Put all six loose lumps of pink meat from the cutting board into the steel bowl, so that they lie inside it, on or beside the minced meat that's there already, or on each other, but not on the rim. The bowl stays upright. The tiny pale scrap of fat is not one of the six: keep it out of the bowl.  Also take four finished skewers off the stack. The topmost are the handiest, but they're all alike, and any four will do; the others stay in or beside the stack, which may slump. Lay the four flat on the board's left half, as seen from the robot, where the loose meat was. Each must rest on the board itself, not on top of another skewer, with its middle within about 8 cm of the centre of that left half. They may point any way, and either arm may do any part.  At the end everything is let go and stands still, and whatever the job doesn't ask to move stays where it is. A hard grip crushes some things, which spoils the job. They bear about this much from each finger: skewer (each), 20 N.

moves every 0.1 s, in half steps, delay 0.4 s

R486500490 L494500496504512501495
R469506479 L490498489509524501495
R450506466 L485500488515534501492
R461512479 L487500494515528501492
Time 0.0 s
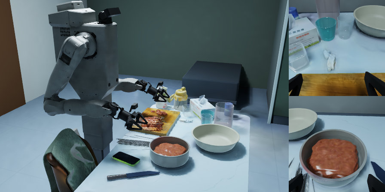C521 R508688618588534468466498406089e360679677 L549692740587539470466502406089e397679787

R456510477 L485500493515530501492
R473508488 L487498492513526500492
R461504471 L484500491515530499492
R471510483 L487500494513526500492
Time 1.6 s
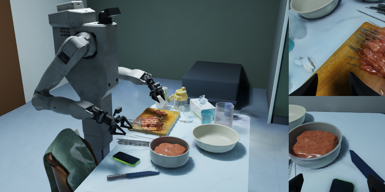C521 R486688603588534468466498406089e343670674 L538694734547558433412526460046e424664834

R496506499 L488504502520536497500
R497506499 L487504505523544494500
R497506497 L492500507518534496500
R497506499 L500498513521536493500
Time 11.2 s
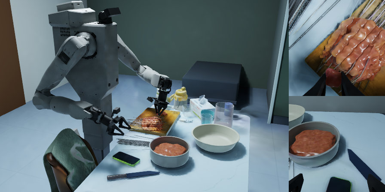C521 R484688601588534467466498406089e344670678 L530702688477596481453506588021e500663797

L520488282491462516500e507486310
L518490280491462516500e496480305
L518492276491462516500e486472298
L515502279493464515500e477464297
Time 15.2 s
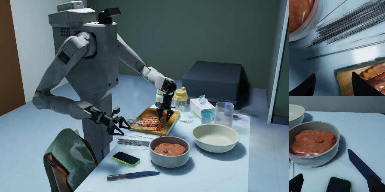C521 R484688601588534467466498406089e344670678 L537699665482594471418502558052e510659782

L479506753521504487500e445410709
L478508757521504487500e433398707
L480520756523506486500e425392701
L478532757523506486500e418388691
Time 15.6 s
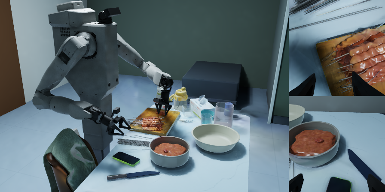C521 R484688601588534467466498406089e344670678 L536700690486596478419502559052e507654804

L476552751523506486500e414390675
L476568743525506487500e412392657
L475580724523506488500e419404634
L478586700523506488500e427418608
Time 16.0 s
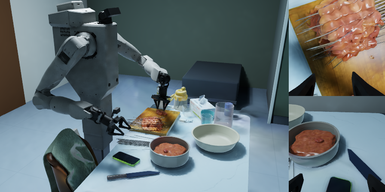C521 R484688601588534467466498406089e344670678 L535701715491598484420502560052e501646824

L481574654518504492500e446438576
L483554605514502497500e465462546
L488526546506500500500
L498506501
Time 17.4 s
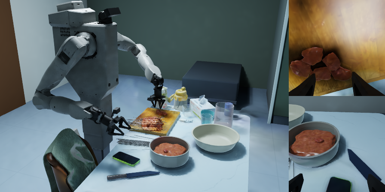C521 R484688601588534467466498406089e344670678 L531718759500600500423500563052e486628851

L524498490500552500505
L534500488502568499500
L539496484502574499500
L540496482500576500500
L540496482500576500500
L539496484500576500500
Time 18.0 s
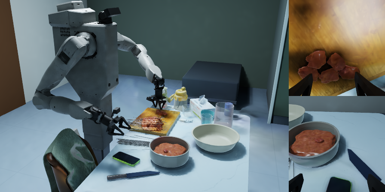C521 R484688601588534467466498406089e344670678 L533718757500600500444500583060e488628850

L537496483499572498500
L535496486499566498500e517508482
L526498491500546500500
L516500492500528500500
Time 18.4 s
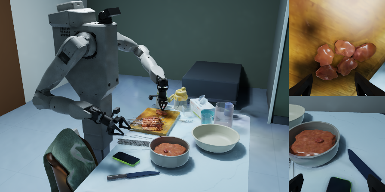C521 R484688601588534467466498406089e344670678 L539718754499600500497500600060e492630846

L509500497500512500500
hold
hold
hold
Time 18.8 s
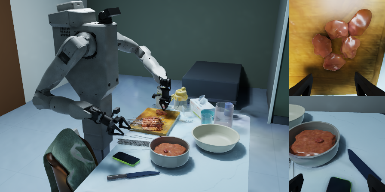C521 R484688601588534467466498406089e344670678 L545718752500600500538500593060e495631843

hold
L500516500500508500500
L500532500500518500500
L498542501500514500500
L496542501e513498489
L494532502e518490492
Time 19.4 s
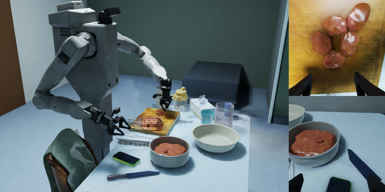C521 R484688601588534467466498406089e344670678 L546718751500600500542500591060e496631842

L506514500
L500500500500500500500
L500500500500500500500
L495500498
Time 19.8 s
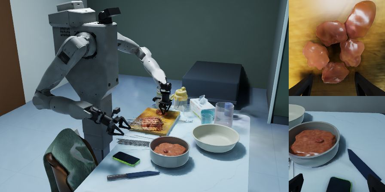C521 R484688601588534467466498406089e344670678 L544727752498600500549501587060e496633841

hold
L502498499500500500495
L502498499500500500495
L502500499500500500492
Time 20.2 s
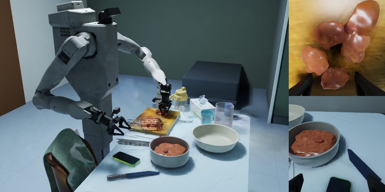C521 R484688601588534467466498406089e344670678 L544727752498600500549501587060e497632841

L500500500500500500492
L500500500500500500492
L500500500500500500492
L500500500500500500492
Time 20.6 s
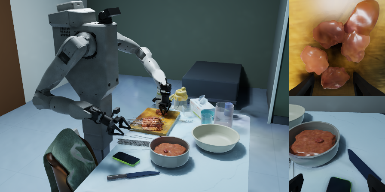C521 R484688601588534467466498406089e344670678 L544727752498600500549501587054e497632841

L500500500500500500492
L500500500500500500492
L500500500500500500492
L500500500500500500492
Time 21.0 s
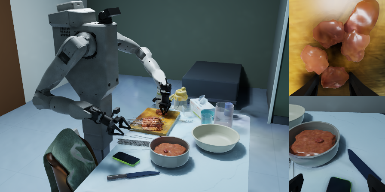C521 R484688601588534467466498406089e344670678 L544727752498600500549501587041e497632841

L500500500500500500492
L500500500500500500492
L500500500500500500492
L500500500500500500492
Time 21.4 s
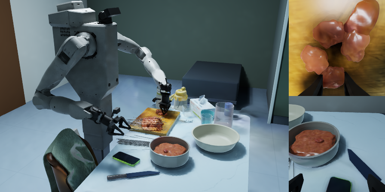C521 R484688601588534467466498406089e344670678 L544727752498600500549501587028e497632841

L500500500500500500495
L500500500500500500495
L502478499499500498506
L506456500
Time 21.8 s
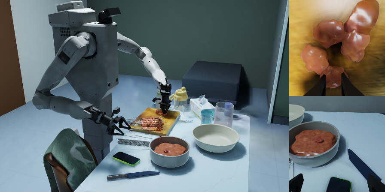C521 R484688601588534467466498406089e344670678 L544727752498600500549501587021e497632841

L508446499
L520448508502500495500e517460511
L513470508e513468508
L508484504
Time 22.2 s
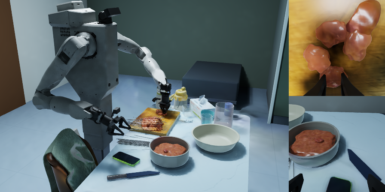C521 R484688601588534467466498406089e344670678 L543725751498600499549502587020e497632841

L509490501
L501498504
L499500504
L499500504
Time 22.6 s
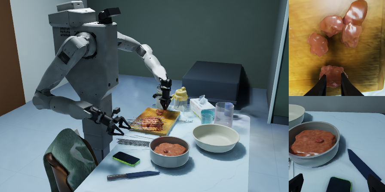C521 R484688601588534467466498406089e344670678 L545718751499600500550501587020e499627842

hold
hold
hold
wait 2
L500500500500500500506
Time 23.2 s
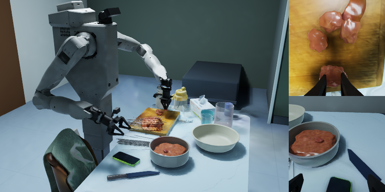C521 R484688601588534467466498406089e344670678 L546717751500600500549500587020e499627842

hold
L500500500500500500506
L500500500500500500506
hold
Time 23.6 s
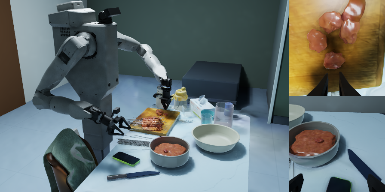C521 R484688601588534467466498406089e344670678 L546717751500600500549500587015e499627842

L500500500500500500506
hold
L500500500500500500506
L501488485499494503500
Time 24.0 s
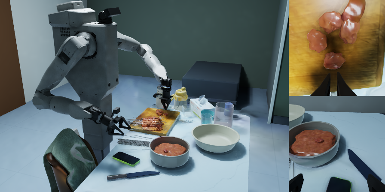C521 R484688601588534467466498406089e344670678 L546717751500600500549500587009e499627842

L500478470499488504506
L504452431496478508500
L508430394495470510506
L510426361493466511500e566520420
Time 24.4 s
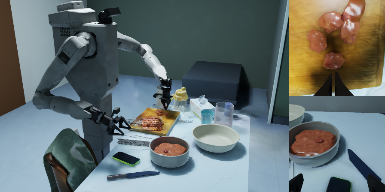C521 R484688601588534467466498406089e344670678 L546717751499600500548500588004e500627842

L512436350493464511500e568526407
L514456349493464511500
L510472351496466512500
L505488348496466514500
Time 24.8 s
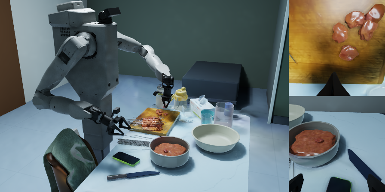C521 R484688601588534467466498406089e344670678 L545708740492600500530503595000e505629835

L502496341496466514500
L504498332494462515500e537538362
L505496323494460515500e533532356
L507492318494460515500e528528347
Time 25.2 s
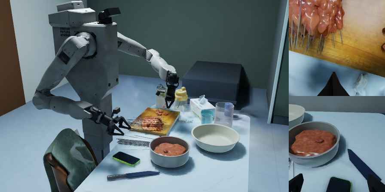C521 R484688601588534467466498406089e344670678 L548700713485599494504507600000e516635817

L505494312494458515500e519526341
L502496309495456516500e511522335
L502496303495456516500e505518329
L502494296495454516500e496514322
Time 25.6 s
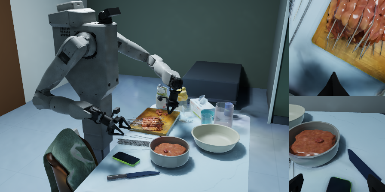C521 R484688601588534467466498406089e344670678 L548701688478597489481507598000e522641796

L503492292495452516500e487510314
L503494286494450519500e476504305
L501496282494450519500e464496297
L498510285496452518500e454490292
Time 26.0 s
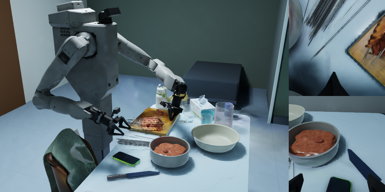C521 R484688601588534467466498406089e344670678 L550701663474595482459506591000e524645774

L497524288496454518500e441480284
L495548313496466514500e436476296
L491570338499474511500e429470305
L489570375500482506500e436472338
